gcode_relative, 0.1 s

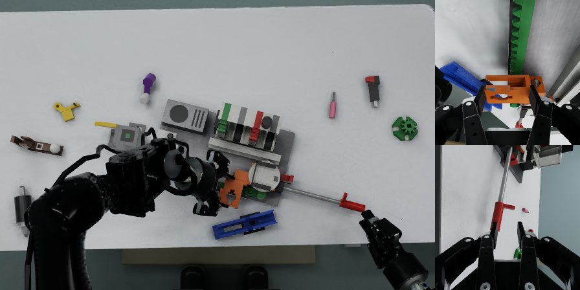R 259 -300 80, 80 37 -47, 50 4 87, 33. L 328 5 57, -12 -48 -87, 97 -25 1, 62. Camera 186 27 1243, 21 0 -98, -1 -100 0

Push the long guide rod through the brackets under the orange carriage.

T1 G91 G1 X-1.1 Y-1.9 Z-5.4 A1.8 B0.9 C-2.1 S32.8
T2 G91 G1 X0.0 Y0.0 Z0.0 A0.0 B0.0 C0.0 S21.4
